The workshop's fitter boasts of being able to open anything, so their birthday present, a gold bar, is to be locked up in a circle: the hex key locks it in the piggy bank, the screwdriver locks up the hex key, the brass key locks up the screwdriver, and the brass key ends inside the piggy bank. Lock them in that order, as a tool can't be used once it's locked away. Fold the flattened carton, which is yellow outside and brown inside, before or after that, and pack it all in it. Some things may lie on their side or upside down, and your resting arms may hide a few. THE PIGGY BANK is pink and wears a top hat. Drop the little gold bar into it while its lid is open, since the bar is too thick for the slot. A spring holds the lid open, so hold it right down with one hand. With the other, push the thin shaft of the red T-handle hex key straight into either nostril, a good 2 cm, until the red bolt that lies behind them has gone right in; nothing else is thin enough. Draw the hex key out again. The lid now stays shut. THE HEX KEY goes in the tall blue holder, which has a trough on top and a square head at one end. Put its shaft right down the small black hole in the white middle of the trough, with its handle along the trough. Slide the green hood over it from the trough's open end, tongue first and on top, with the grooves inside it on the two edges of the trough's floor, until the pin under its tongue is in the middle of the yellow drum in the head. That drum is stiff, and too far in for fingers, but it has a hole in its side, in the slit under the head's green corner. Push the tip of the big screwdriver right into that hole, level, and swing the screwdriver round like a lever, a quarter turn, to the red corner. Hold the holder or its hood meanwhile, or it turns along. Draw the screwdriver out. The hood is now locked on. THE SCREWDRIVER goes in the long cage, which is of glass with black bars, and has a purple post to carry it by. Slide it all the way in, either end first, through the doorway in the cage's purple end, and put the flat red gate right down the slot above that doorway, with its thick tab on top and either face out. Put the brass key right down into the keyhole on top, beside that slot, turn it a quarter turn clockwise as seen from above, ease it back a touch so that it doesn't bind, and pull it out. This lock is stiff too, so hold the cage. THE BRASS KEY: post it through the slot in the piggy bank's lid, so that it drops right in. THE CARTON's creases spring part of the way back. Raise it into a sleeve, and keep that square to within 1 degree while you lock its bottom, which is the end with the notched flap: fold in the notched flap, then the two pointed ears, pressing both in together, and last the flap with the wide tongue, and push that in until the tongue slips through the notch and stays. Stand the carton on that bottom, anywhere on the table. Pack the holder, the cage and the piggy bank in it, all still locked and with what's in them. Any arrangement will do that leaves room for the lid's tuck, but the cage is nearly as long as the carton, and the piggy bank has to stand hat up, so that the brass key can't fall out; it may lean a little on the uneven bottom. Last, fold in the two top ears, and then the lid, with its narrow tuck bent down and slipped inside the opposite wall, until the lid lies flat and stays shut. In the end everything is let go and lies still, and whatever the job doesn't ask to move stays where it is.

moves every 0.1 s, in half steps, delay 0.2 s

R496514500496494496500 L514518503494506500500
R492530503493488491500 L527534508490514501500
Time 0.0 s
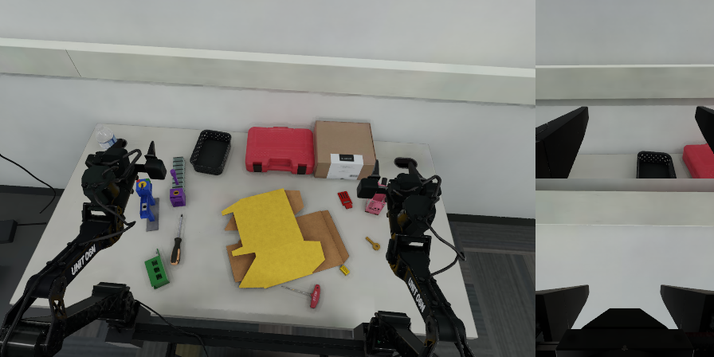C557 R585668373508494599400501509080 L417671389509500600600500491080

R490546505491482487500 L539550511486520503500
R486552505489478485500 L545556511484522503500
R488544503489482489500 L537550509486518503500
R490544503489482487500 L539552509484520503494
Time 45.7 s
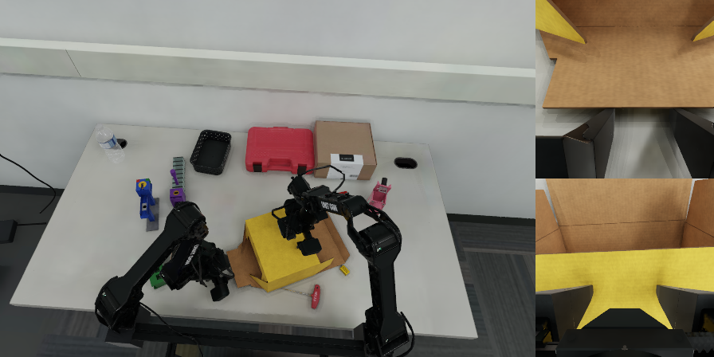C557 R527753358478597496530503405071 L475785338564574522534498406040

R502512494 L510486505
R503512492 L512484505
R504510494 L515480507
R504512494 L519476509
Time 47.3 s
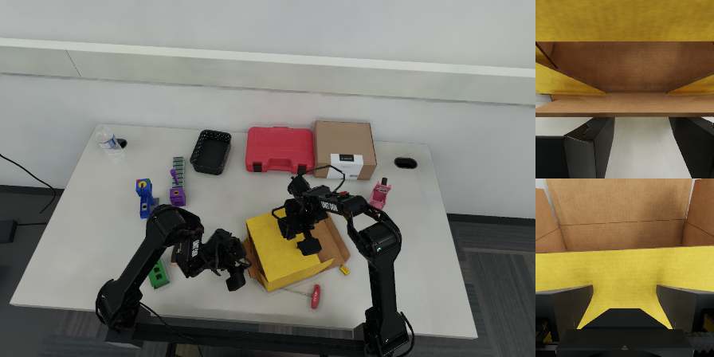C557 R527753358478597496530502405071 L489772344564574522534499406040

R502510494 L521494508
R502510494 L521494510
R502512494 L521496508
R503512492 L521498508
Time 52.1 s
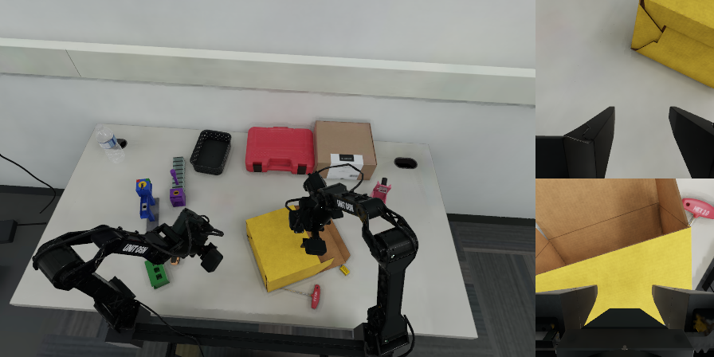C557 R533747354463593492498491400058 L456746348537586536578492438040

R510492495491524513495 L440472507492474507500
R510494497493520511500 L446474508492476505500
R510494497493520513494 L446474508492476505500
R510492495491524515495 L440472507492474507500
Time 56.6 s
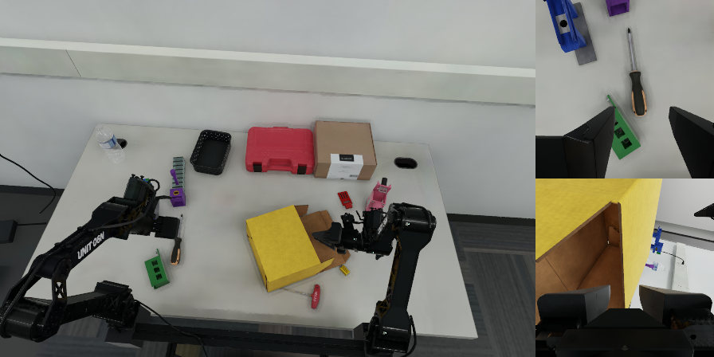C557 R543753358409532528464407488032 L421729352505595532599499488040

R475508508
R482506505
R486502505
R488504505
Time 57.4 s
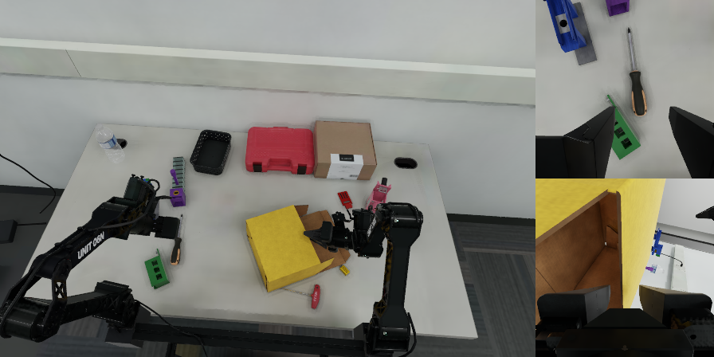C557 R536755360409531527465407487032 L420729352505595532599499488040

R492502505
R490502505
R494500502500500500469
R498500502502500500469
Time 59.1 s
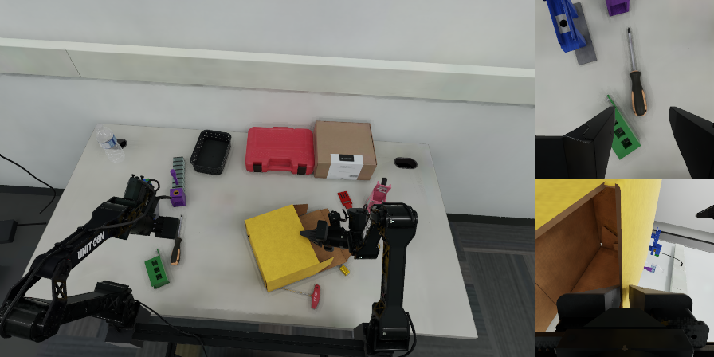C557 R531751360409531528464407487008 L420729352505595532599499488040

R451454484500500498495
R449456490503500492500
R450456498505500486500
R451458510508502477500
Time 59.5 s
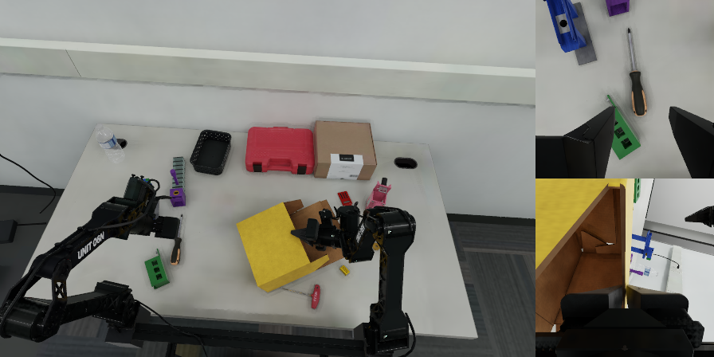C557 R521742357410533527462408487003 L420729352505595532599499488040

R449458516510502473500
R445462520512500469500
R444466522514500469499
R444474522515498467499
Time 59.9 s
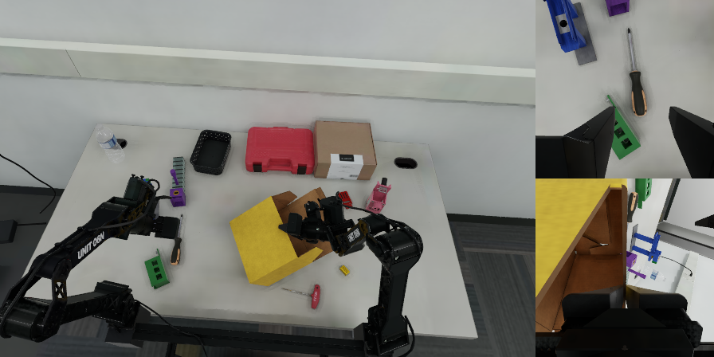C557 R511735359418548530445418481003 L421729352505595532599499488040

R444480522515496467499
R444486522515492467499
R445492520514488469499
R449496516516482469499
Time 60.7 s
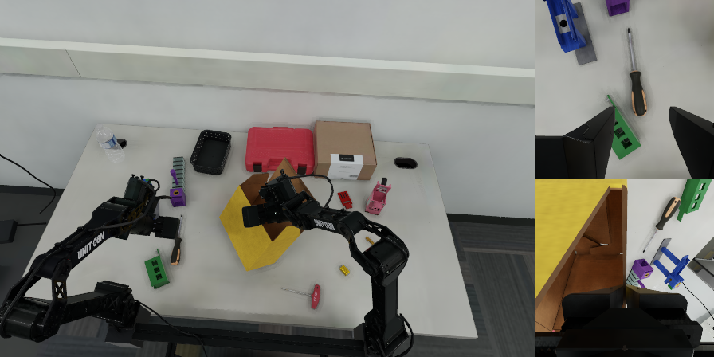C557 R491732367440573531423455455003 L420729352505595532599499488040

R464510507516472479499
R468512505518472478499
R470514502519472480499
R472518500519472482499
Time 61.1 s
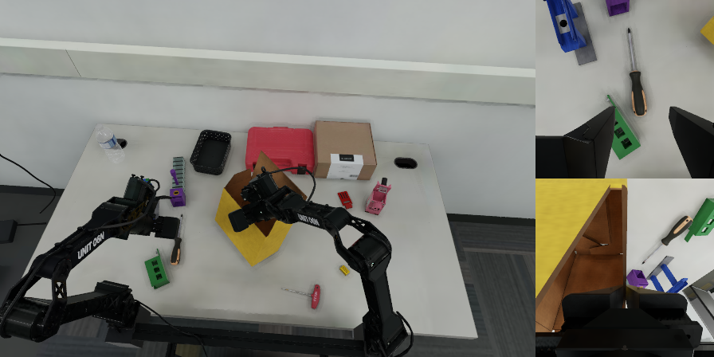C557 R484735368445579528428473436003 L420729352505595532599499488040

R476518502521472482499
R478520500521470484499
R480518504519470486499
R483514507515468491499
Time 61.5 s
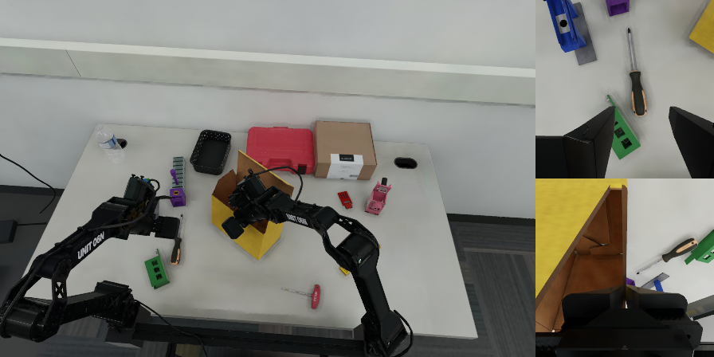C557 R479739369449581529443493418003 L420729352505595532599499488040

R483508511511466493499
R486500521508462497499
R486498525504460500499
R483496533502464500499
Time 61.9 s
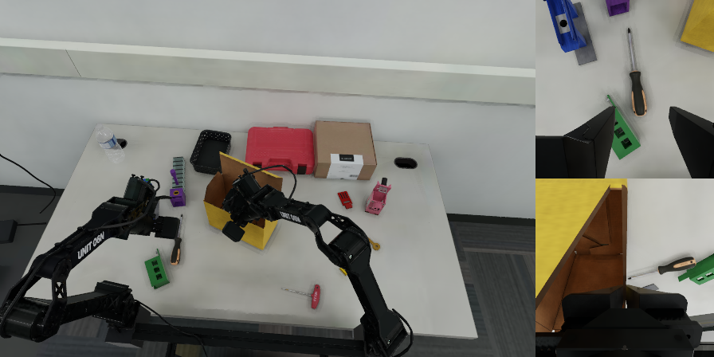C557 R476741371447582523462501408003 L420729352505595532599499488040

R479494540500466500499
R477498536500472500499
R477498534500480500499
R484506521500490500499
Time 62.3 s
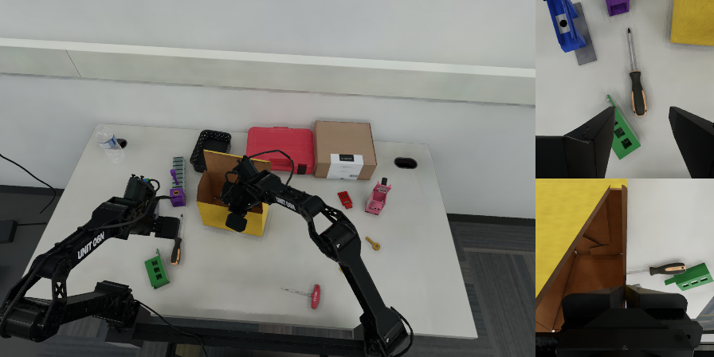C557 R472741378442581509485500401003 L420729352505595532599499488040

R489506511
R496508506
R498506502
R500504500
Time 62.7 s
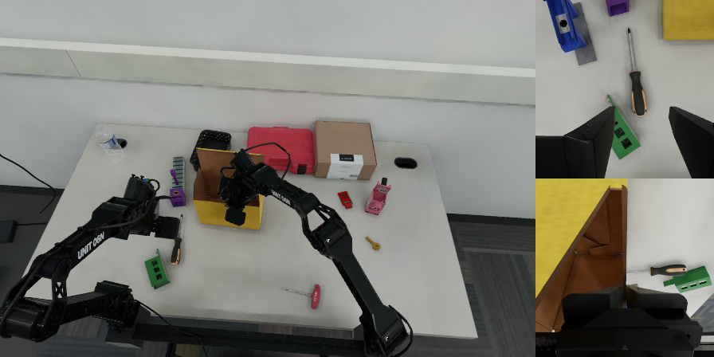C557 R470743381443582507488500401003 L420729352505595532599499488040

hold
R498498500500498502529
R498498500500498502529
R500500500500500500522
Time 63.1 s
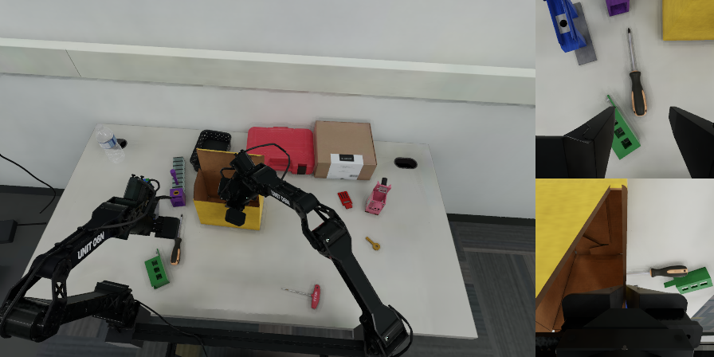C557 R470744381442581507489500401009 L420729352505595532599499488040

R498500498500500500505
R500500500
hold
hold
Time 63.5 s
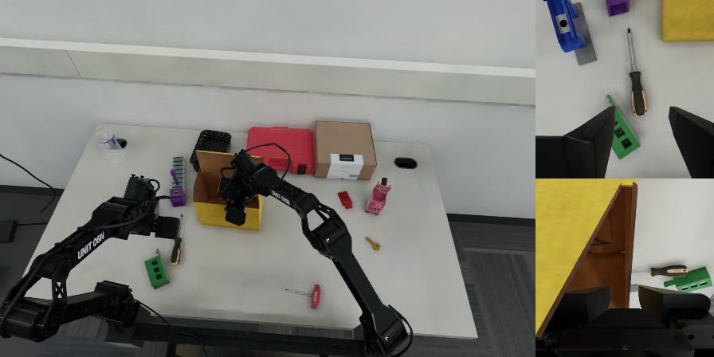C557 R470744381442581507489501401030 L420729352505595532599499488040

R508490497
R516482497
R522470498
R526464498
R522472496
R516478497
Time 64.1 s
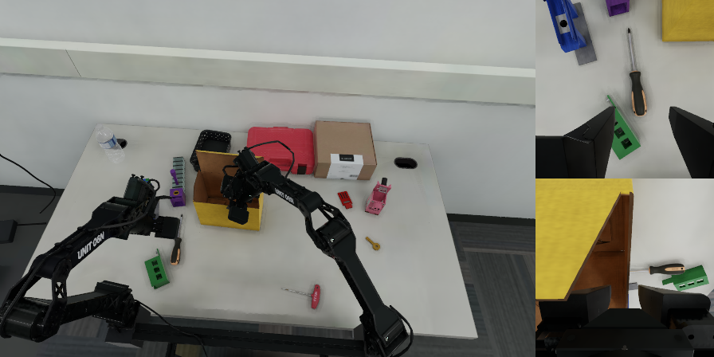C557 R474739381442581507489500401030 L421729352505595532599499488040

R508490499
R502496500
hold
hold
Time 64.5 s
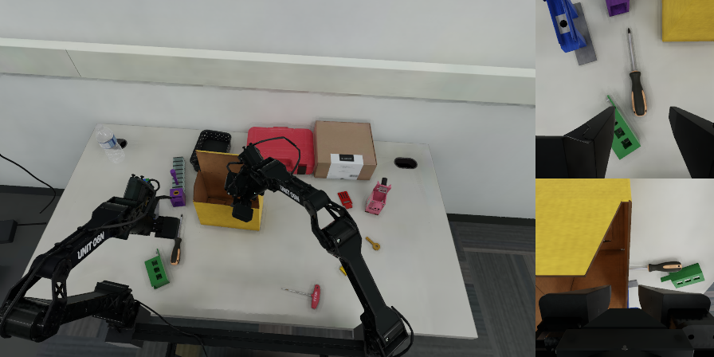C557 R476736381442581507489500401030 L421729352505595532599499488040

R515484489500508502492 L507496508502492494500
R528466478502514502492 L515492517501486490500
R542460471502520504480 L522486526503480488500
R547458464502522504484 L524482530505478486500
R545464466502520504491 L522484528505480486500
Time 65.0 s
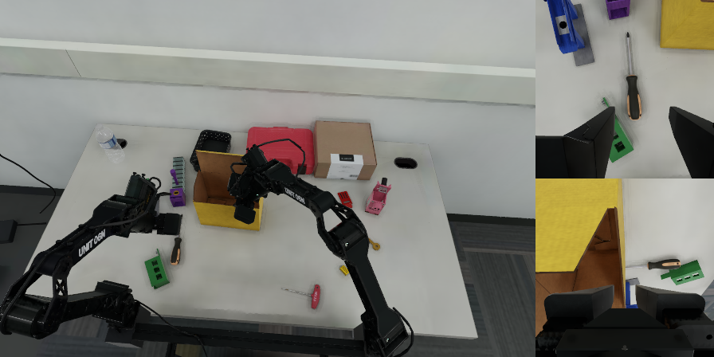C557 R480730377442580512482502402017 L423727355507594534600494497040

R542478473502524506494 L527482532505476484500
R538486479503530510500 L535478539505472482500
R518514503503536512500 L539474543504466478494
R496532528503536514500 L538476543504466478494
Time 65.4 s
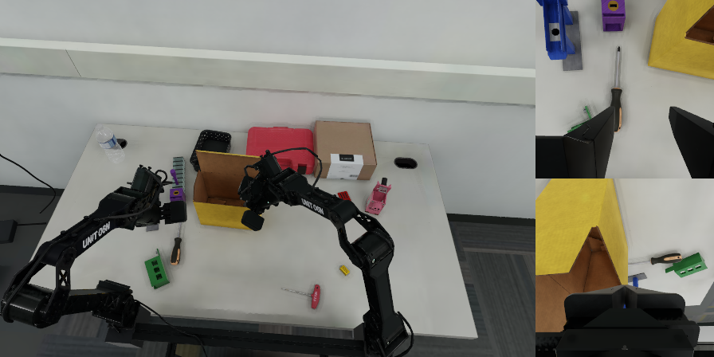C557 R489725371442577524465503406000 L429724362511592538598483514040

R481546542503532514500 L535476541504466478494
R475550544503528514500 L536476543506468477500
R482546531503518510500 L536476543504468480500
R487536519500510506500 L538476543504468480500
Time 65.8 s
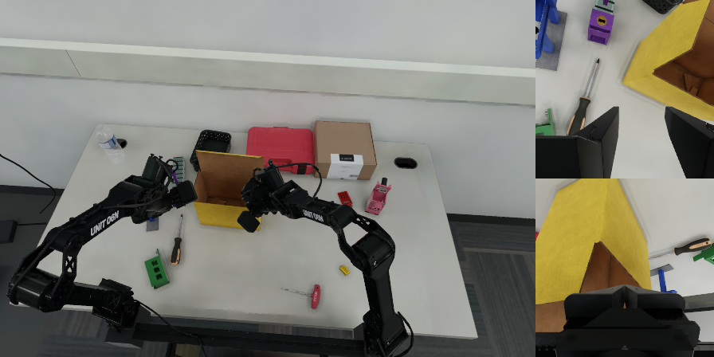C557 R487733378442572540445502417000 L436719370514589544588468535033

R495526508 L536474543506466479500
R498520504 L536476543506466477500
R500512502 L536476543504468478495
R502512500 L538474543504468478495
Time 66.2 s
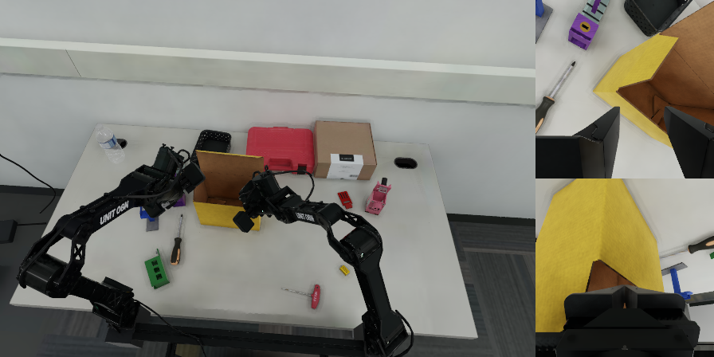C557 R485739380443570542441500419000 L444715379515585551572455553032

R500508500 L538474543506468477495
R502510500 L536474543506466479500
R500508500 L534474544504466480500
R502510500 L534474544504466478500
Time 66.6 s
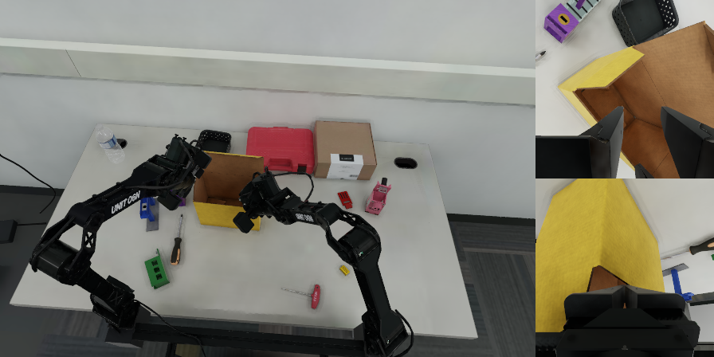C557 R485740380442570543441501419000 L451710388515581557552444565026

R502512498 L533476542504470478500
R502510498 L529482536503474482500
R504508498 L522482526503480488500
R504508498 L518486521503482490500
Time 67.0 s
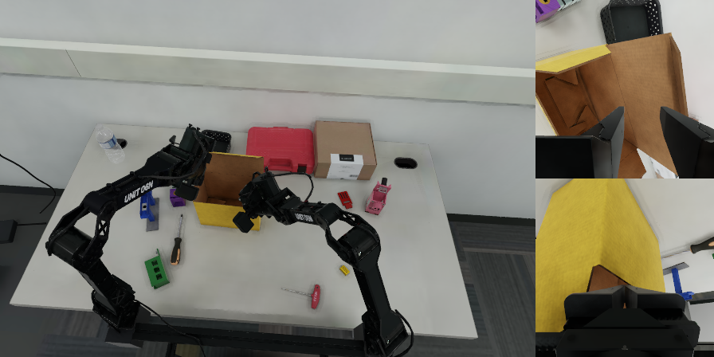C557 R485740381442569543441501419000 L458706397512577563528437572026

R504508498 L516490519503486492500
R504508498 L513490517503488492500
R502506500 L509492513502490494500
R504508500 L509492511502492494500
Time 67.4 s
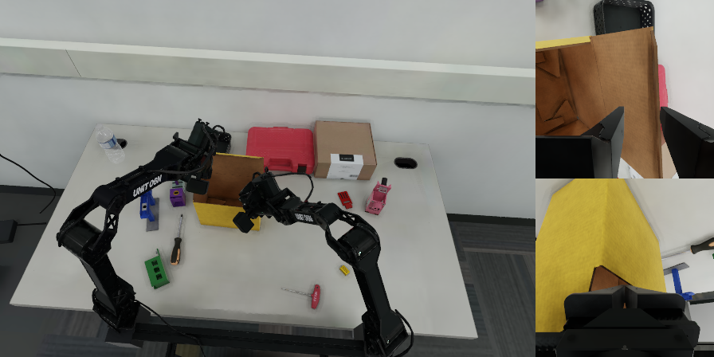C557 R485740381442569543441501419000 L461704401510575566516434573026

R502508498 L506496506500494496500
R502508498 L504498506500494498500
R502508498 L505494508502494498500
R502506498 L507494508502494496500
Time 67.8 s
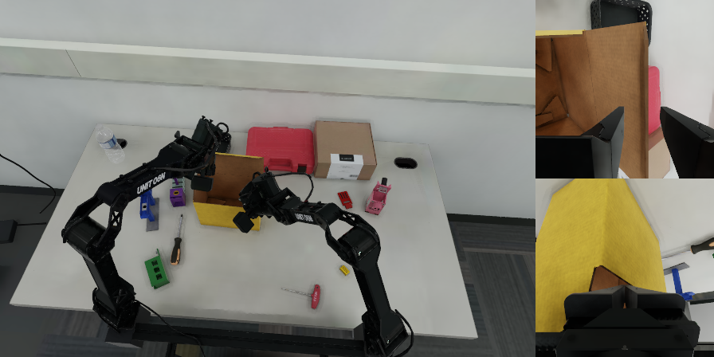C557 R485740381442569543441501419000 L463703402509575566512433574026

R504508496 L507494508502494496500
R504508498 L504498504
R502508498
R502508498
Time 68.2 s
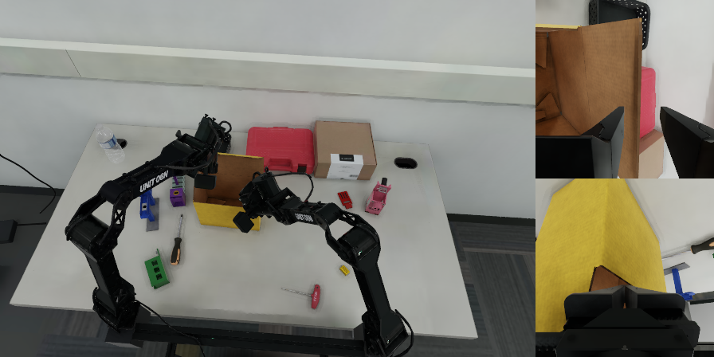C557 R485740381442569543441501419000 L464702403508574567507433573026

R504508498
R502506498
R502508498
R502508496
R502506498
R502508496
R502508496
R504508498
R504508498
R502508498
R502508496
R502506498
R502508498 L500506504
R502508496 L501512508
R502508496 L501516516
R502508496 L502518520
R504508498 L504520520
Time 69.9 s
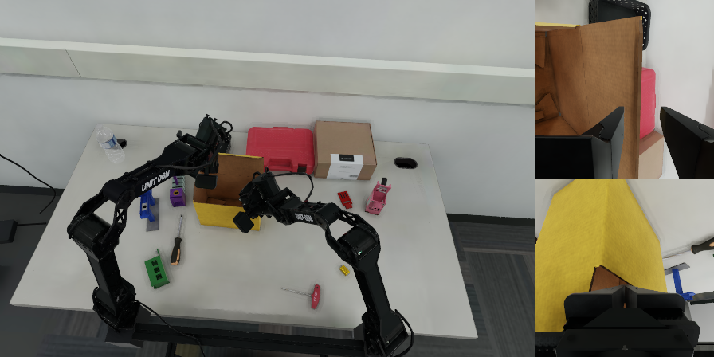C557 R485740381442569543441501419000 L464704405507574567507433574026

R502508496 L503518518
R502508498 L503516514
R502508496 L501514512
R502506496 L503506508500502500474
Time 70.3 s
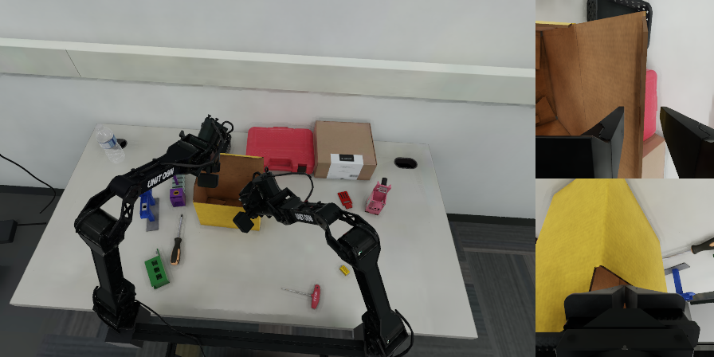C557 R485740381442569543441501419000 L464708408507574567507433574026

R504506498 L500502504500502500474
R504508498 L500496502502500500486
R502508498
R502506498
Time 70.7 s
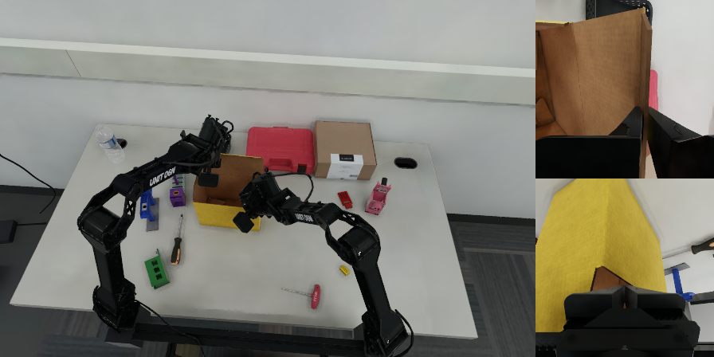C557 R485740381442569543441501419000 L465709409508574567508433574002

R502508498
R502506498 L500500500506500498498
R502506498 L500504500512500497498
R502508496 L500502500520500498498
R502506498 L500502498524500498498
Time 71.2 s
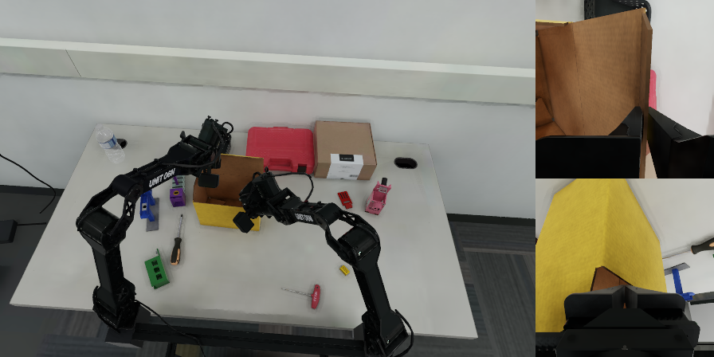C557 R485740381442569543441501419000 L465709409509570571507428569002

R502506500 L500504498526500498498
R502506498 L500504496528500496498
R502506498 L500502496528500496498
R502508496 L498504496528498498498
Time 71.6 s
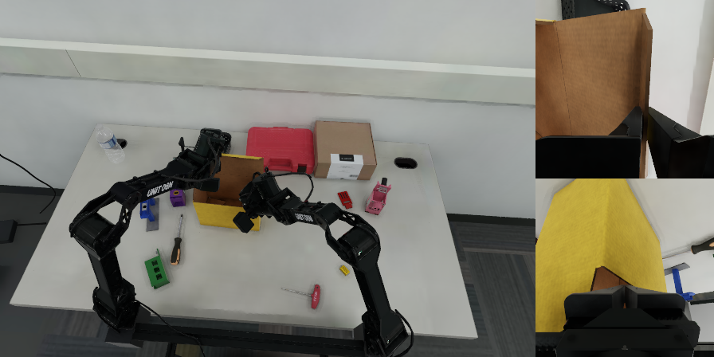C557 R485740381442569543441501419000 L464709409510557581506418557002

R502508498 L500504498528498498498
R502508498 L500506498528500498498
R502506496 L498506498528500496498
R502508496 L500506498528500496498
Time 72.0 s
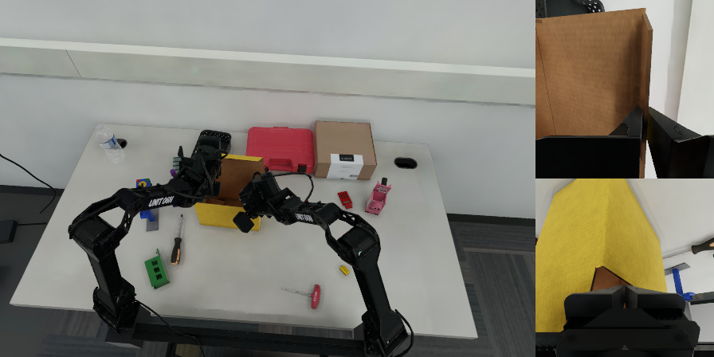C557 R485740381442569543441501419000 L464709409511539591503408539002

R502506496 L500506498526500498498
R502506498 L500506498526500498498
R502508496 L500504498522500498498
R502508498 L500506498518500499498
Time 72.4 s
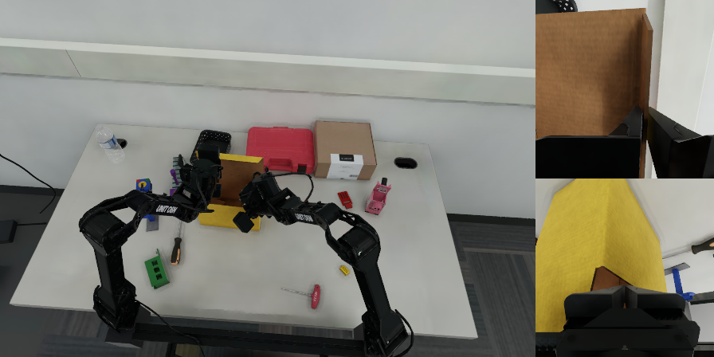C557 R485740381442569543441501419000 L464710409512519597501402519002

R502504498 L502502498510500499498
R502506496 L502504498
R502508498 L500502500502500500524
R502506498 L500502500500500500524
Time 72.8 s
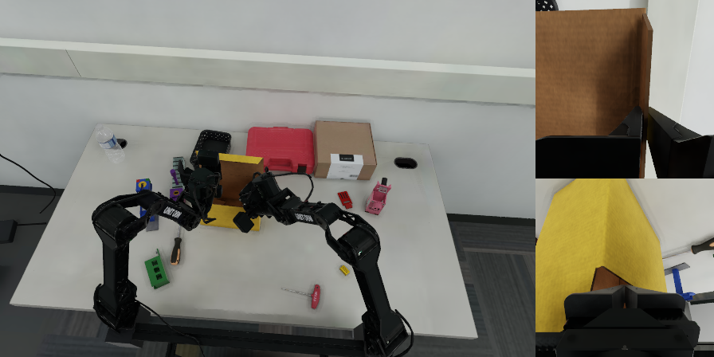C557 R485740381442569543441501419000 L464710408512512599501401512002

R500504498 L500506500500500500518
R500506496
R502506498
R500504498
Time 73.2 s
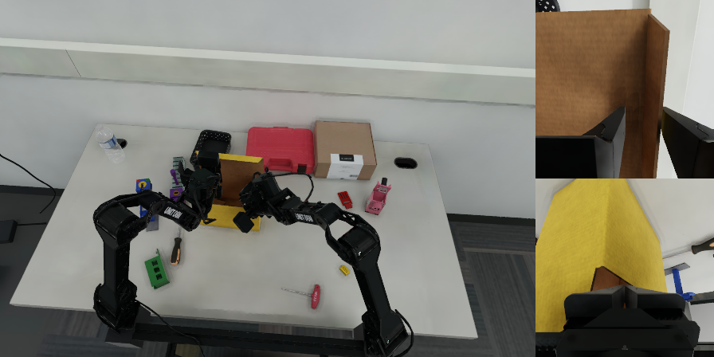C557 R485740381442569543441501419000 L464710408512512599500401512025

R502506498
R502506500 L499496490496500500500
R502506498 L498492480492500501500
R500504498 L496492470488500503500
R502506498 L495492464486502505500
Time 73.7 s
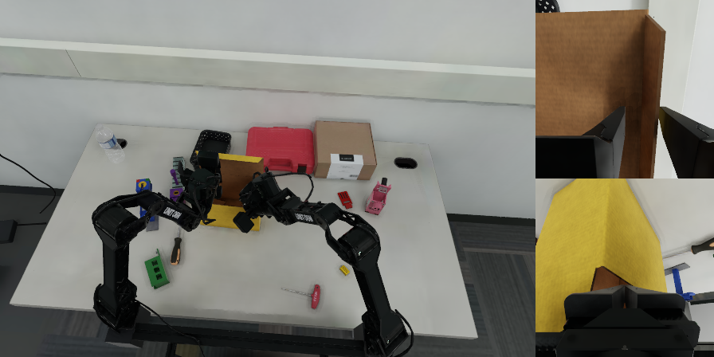C557 R485740381442569543441501419000 L464710406511516598501401516025

R502506498 L496496472485504513500
R502504498 L496496480487506519500
R502506498 L495500490490510527495
R502506498 L496500498491512533495
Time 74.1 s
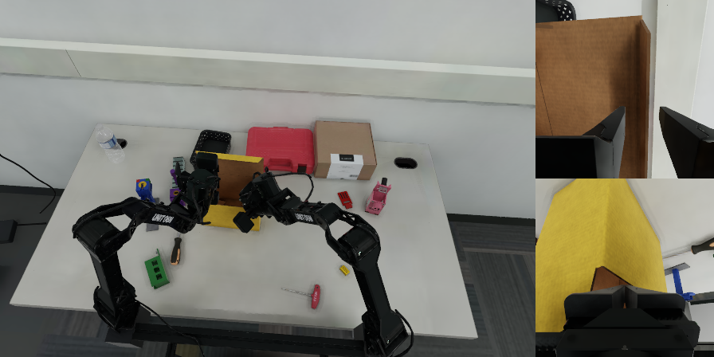C557 R485740381442569543441501419000 L463709401512525596509403524025

R502506498 L496502500491514537493
R502508498 L494500502493514537500
R502506498 L494502500493516535494
R502506498 L494502498491516535500
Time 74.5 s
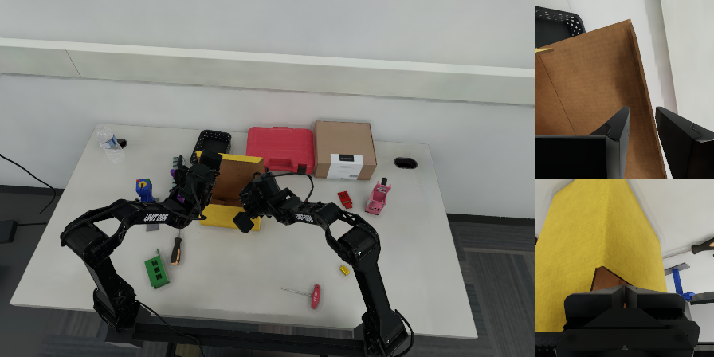C557 R485740381442569543441501419000 L462709401515535593537411528017

R502506498 L494500496491516535495
R500504498 L494500494491518535500
R502506500 L491502493491518535500
R502506498 L491500493493520533500
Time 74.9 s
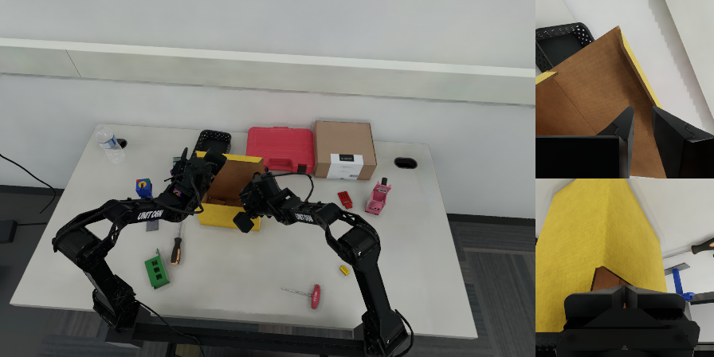C557 R485740381442569543441501419000 L461710399517545588560425527011

R502504500 L489498493493520533495
R500506498 L489498491493520533495
R502506498 L489498487490522531500
R500504498 L487498487490522531500
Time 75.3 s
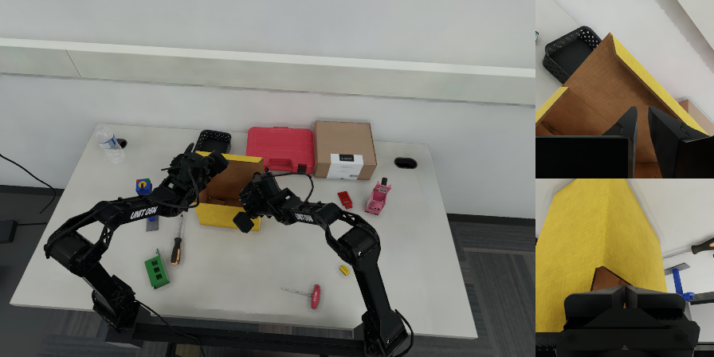C557 R485740381442569543441501419000 L459710398518553583577440522004

R502506498 L487498485490524531496
R502506498 L489496483492524531500
R502506498 L486494481490526529500
R502506498 L484496481490526529500
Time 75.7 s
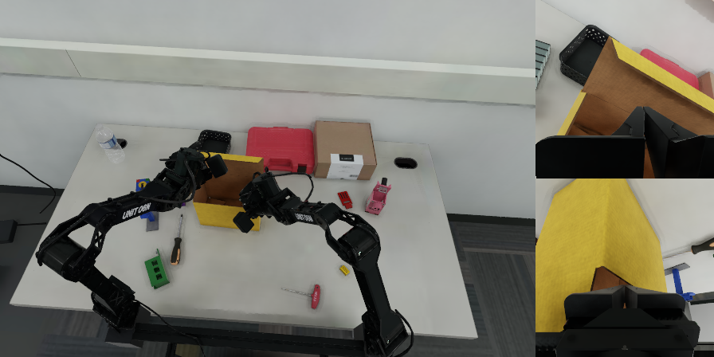C557 R485740381442569543441501419000 L456709395519562576590458511000

R502504498 L484498481490526527500
R500506498 L490498481490528527500
R502506498 L496506498492528525500
L503518514492528525500
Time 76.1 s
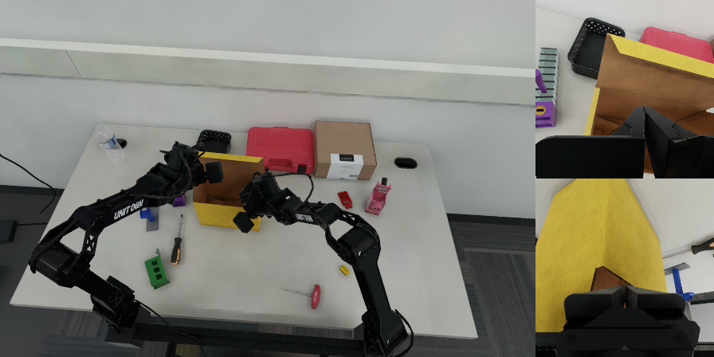C557 R485740381442569543441501419000 L453709391520571568597476496000

R502506498 L511532535492528523500
R500504498 L518544547492528523500
R500504498 L515534537495520514500
R502506498 L513534539495518512500
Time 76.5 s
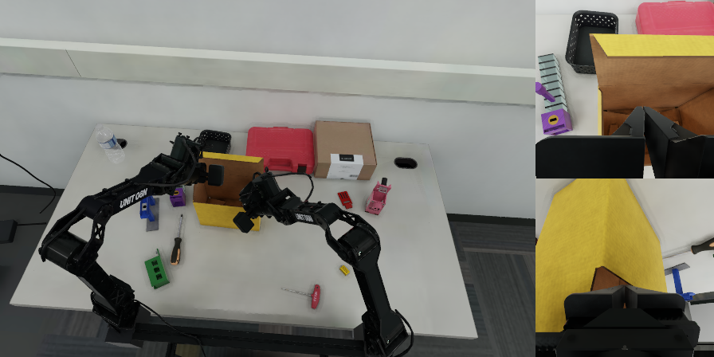C557 R485740381442569543441501419000 L455715396521578559597490477000

R502504500 L514538549493520513500
R502506498 L509530537495514510500
R502504500 L508514531498508504500
R500504498 L507508540498506504500
